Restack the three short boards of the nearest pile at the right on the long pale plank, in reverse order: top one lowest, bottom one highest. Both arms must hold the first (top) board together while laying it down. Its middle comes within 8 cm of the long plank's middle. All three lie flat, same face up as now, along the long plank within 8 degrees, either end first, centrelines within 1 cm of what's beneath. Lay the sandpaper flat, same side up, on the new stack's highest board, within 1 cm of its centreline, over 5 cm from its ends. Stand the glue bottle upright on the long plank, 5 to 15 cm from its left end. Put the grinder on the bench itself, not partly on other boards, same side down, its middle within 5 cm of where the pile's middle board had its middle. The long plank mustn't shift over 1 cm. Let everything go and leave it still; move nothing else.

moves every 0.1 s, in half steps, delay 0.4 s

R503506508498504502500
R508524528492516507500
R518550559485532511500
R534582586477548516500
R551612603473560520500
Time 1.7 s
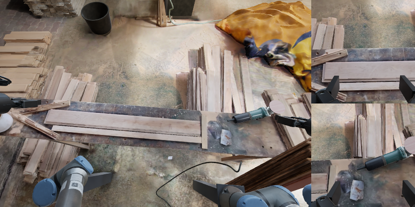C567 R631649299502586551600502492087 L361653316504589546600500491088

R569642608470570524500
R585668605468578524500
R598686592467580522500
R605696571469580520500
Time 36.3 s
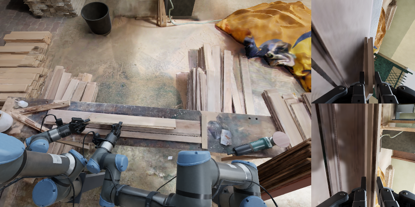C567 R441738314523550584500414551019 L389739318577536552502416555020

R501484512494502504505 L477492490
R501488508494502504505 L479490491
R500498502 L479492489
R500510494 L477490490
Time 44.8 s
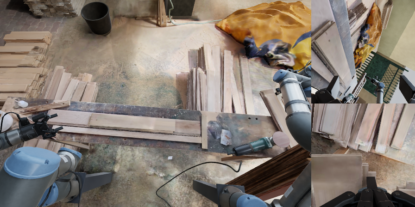C567 R718748376500600500598500522000 L369702308577537552503416555087

R472494498
R478494497
R486496501
R494496502
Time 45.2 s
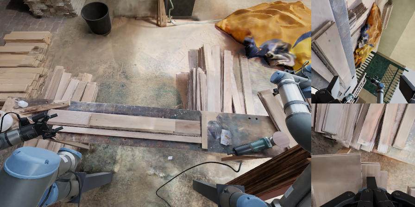C567 R713748375500600500598500522000 L369702308577537552503416555087

R494496502
R498480502
R500464502
R486454499503500484514
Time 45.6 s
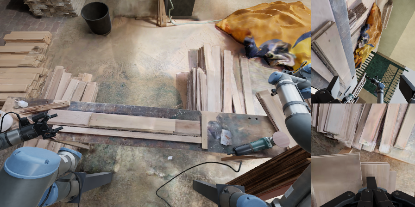C567 R710748375500600500598500522000 L369702308577537552503416555087

R472454494508498467511
R457456489509498455521
R459456491509500455508
R457456491509500455521
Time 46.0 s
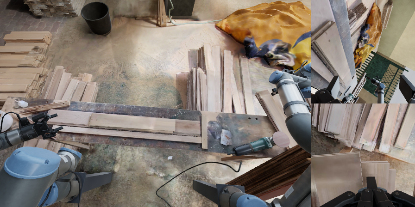C567 R710745374501600500598499522000 L369702308577537552503416555087

R457456491509500455511
R457456489509498455522
R457456489509500455511
R457456489511500455511
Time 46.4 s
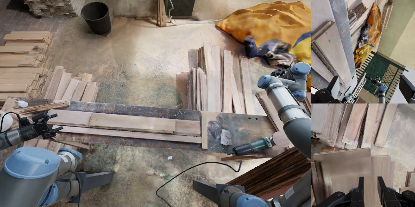C567 R703737372530595505593470521022 L369702308577537552503416555087

R457456489511500455500
R457456489509500455500
R457456489509500455500
R455454489509500455500
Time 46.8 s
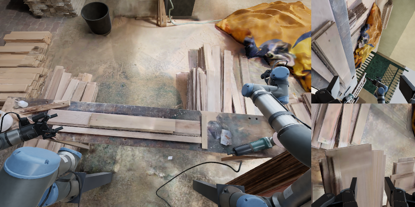C567 R696731370553584509582446520043 L369702308577537552503416555087

R455456489509498455500
R455454489509498455500
R455456489509500455500
R471470492506500472500
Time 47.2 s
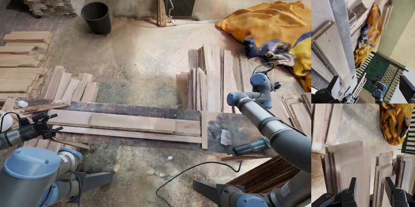C567 R688723367577562514561422515044 L369702308577537552503416555087

R486486497503500488500
hold
hold
hold
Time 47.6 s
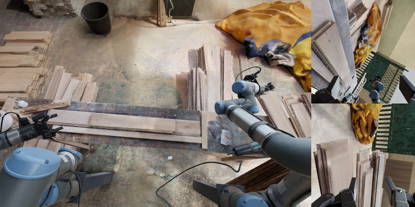C567 R681716366589542517540409512044 L369702308577537552503416555087

R502514496
R505554482
R513604459
R520638437
R523640422
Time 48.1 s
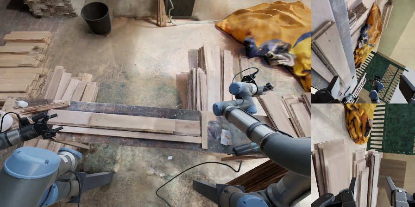C567 R680716365591539517538408511044 L369702308577537552503416555087

R521618424
R514578445
R508536473
R501512492
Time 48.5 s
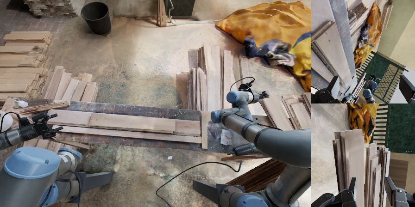C567 R683733357590539517538408511044 L369702308577537552503416555087

hold
hold
hold
hold
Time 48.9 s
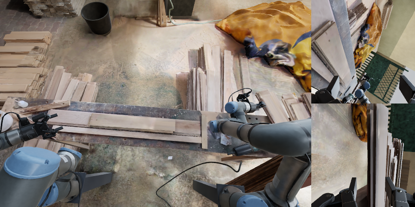C567 R685746349590539517538408511044 L369702308577537552503416555087

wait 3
R510502499
R522502499
R530502498
R530500500
R528502500
R528502500
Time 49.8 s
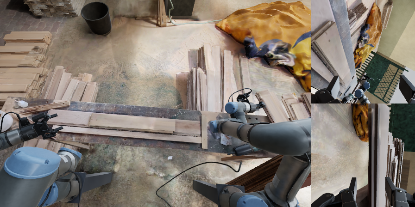C567 R686747348590539517538408511044 L369702308577537552503416555087

R528502498
R530502500
R530502500
R528502500
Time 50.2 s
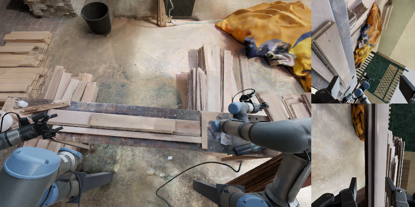C567 R691747348590539517538408511044 L369702308577537552503416555087

R522500499
R516500499
R510498501
R506498502
